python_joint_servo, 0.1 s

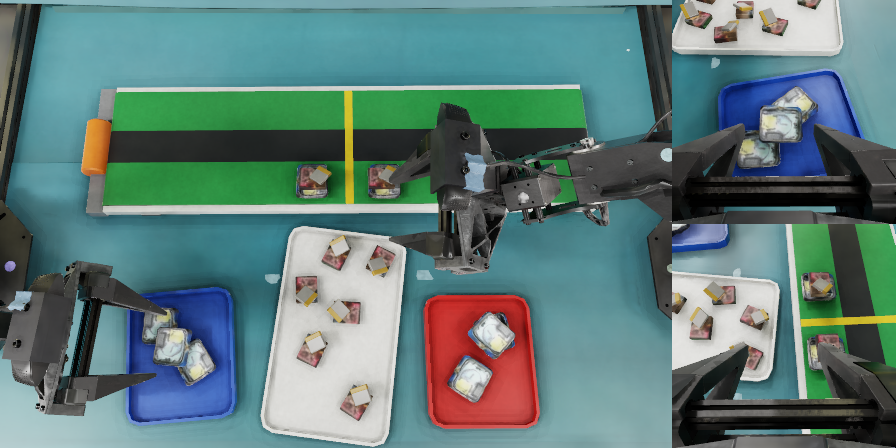R joints -11 -1 49 -39 -8 31, 59 -67 91, 6 74 -67, 100 -4 4, 60. L joints -39 -5 78 136 40 -166, -84 208 49, -6 -81 -59, -100 8 -1, 62. Camera -133 0 685, 28 0 -96, 0 -100 0
right.servo_j([-0.186, -0.016, 0.862, -0.676, -0.133, 0.545])
right.gripper.move(0.060)
left.servo_j([-0.679, -0.091, 1.363, 2.377, 0.705, -2.890])
left.gripper.move(0.062)

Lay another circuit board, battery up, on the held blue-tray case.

right.servo_j([-0.072, 0.006, 0.791, -0.634, 0.004, 0.581])
left.servo_j([-0.679, -0.065, 1.366, 2.402, 0.730, -2.933])
left.gripper.move(0.063)
